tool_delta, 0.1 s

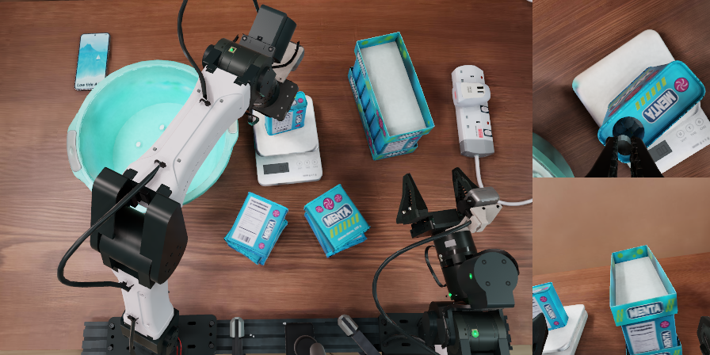R 261 707 222, -18 2 98, 96 22 17, 88. L -1 744 386, 17 94 30, 88 -1 -48, 7. Camera 903, -2 95 30, 100 2 0

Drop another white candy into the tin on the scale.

R500500500 L498503503501499499493
